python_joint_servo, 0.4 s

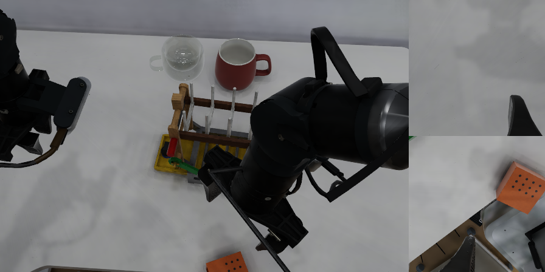R joints 47 101 -56 10 44 85, 193 -53 208, -3 16 -99, -68 -72 -9, 82. L joints -10 104 -59 6 48 79, 310 254 188, 0 5 -100, -100 9 0, 29. Camera 8 -16 694, 54 3 -84, 5 -100 0
right.servo_j([0.812, 1.758, -0.972, 0.169, 0.774, 1.480])
right.gripper.move(0.082)
left.servo_j([-0.182, 1.822, -1.025, 0.101, 0.836, 1.380])
left.gripper.move(0.029)

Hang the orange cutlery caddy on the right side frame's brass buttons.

right.servo_j([0.860, 1.896, -0.853, 0.265, 0.534, 1.687])
left.gripper.move(0.030)
